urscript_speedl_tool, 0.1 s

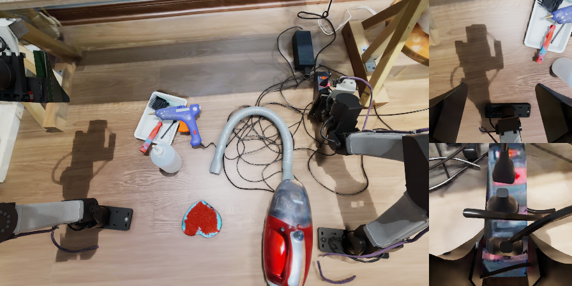R 369 701 384, 15 42 89, 99 0 -17, 44. L -418 411 259, 6 88 48, 100 -2 -9, 87. Camera 720, -4 95 31, 100 4 0

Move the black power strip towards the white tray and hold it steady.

speedl(in_tool([0.000, 0.000, 0.000, 0.00, 0.00, 0.00]), a=5) # right
rq_move(255) # right
speedl(in_tool([0.000, 0.000, 0.000, 0.00, 0.00, 0.00]), a=5) # left
rq_move(0) # left
